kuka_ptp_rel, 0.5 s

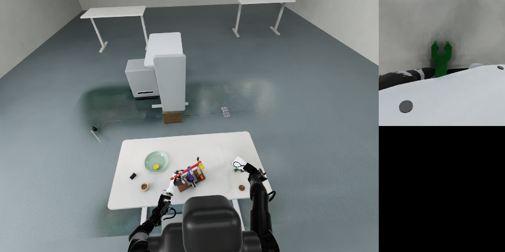R joints 65 -15 -79 19 -43 -27 26, 524 -360 5, 0 0 -100, 86 52 0, 12, tips -26 120 184, -32 160 204, -38 125 157, -59 130 148, -79 136 140. L joints -17 3 -42 -57 54 16 -34, 446 61 137, 31 -90 29, 95 31 -7, 41, tips 10 111 197, 11 185 203, 23 127 151, 45 133 146, 66 138 140. Camera -45 34 1238, 65 -2 -76, -5 -100 -2

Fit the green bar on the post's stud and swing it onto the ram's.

R: PTP_REL {A1 9.91, A2 -2.21, A3 -2.39, A4 13.74, A5 -2.06, A6 -3.12, A7 -2.90}
R: GRIP(0.0)
L: GRIP(45.4)
